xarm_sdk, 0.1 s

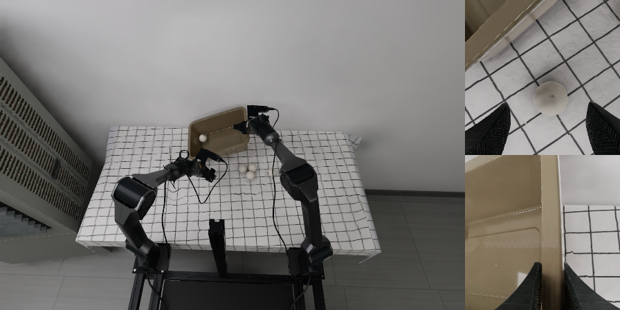R 526 -60 164, 55 17 -82, 10 -99 -13, 13. L 346 115 81, 41 -22 -88, -47 -88 0, 61. Camera -199 -10 1053, 55 1 -84, 3 -100 1
right.set_servo_cartesian([525.8, -60.2, 164.5, -170.7, -34.0, 0.6])
right.set_gripper_position(108)
left.set_servo_cartesian([346.0, 114.9, 81.0, 179.9, -27.9, -27.8])
left.set_gripper_position(523)

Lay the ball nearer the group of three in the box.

right.set_servo_cartesian([525.8, -60.2, 164.5, -170.7, -34.1, 0.6])
right.set_gripper_position(0)
left.set_servo_cartesian([341.5, 116.9, 71.7, 179.8, -26.4, -27.7])
left.set_gripper_position(528)
